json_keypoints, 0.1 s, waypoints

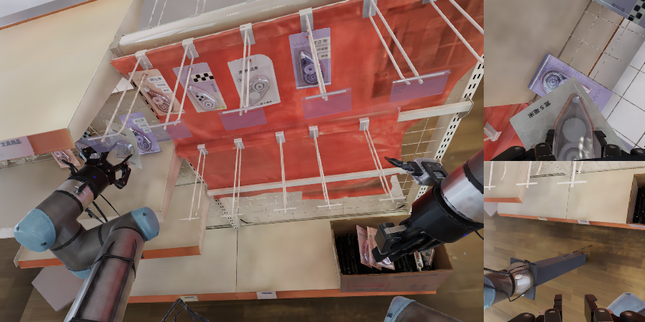R 175 -121 913, -11 50 -86, 12 -85 -51, 26. L 496 498 952, 93 -12 -36, 36 49 79, 44. Camera -1 -4 1478, 59 21 -78, 1 -97 -26
{"right": {"points": [188.4, -180.9, 1015.8, 172.6, -101.1, 924.5, 177.9, -140.7, 900.8]}, "left": {"points": [385.1, 511.6, 994.8, 508.0, 513.4, 977.2, 484.9, 482.0, 927.0]}}

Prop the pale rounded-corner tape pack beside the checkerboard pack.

{"right": {"points": [188.2, -181.7, 1015.2, 172.5, -101.9, 924.0, 177.7, -141.4, 900.3]}, "left": {"points": [454.3, 580.7, 959.1, 568.7, 602.9, 922.4, 556.7, 569.0, 893.4]}}
